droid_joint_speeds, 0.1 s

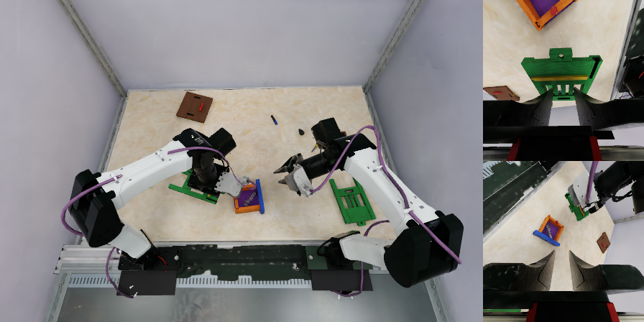R joints 17 72 59 -64 -57 -116, 204 -113 193, -14 84 -52, 70 46 55, 29. L joints -46 93 75 -70 -1 65, 219 129 128, 3 -3 -100, -93 36 -4, 44. Camera -108 -19 862, 48 3 -88, 0 -100 -3

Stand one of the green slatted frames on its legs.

[-0.06, 0.33, -0.33, 1.00, -0.51, -0.16, 0.66, -0.08, 0.12, 0.26, -0.14, 0.00, 0.59, 0.64]
